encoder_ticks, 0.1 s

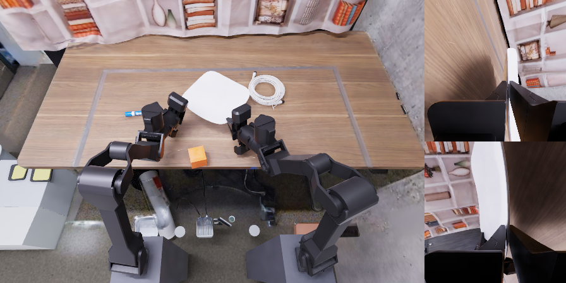R joints 22 106 43 45 -12 91, 431 -34 92, 78 54 -31, -30 -11 -95, 2. L joints -8 114 50 49 18 -72, 499 123 94, 86 -44 -25, 11 -31 94, 2. Camera -23 29 775, 48 -1 -88, -1 -100 0
2304,3256,2532,2562,1914,3082,2,1952,3341,2615,2605,2253,1227,2

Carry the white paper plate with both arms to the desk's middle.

2308,3281,2568,2526,1904,3072,0,1963,3346,2623,2583,2245,1230,0
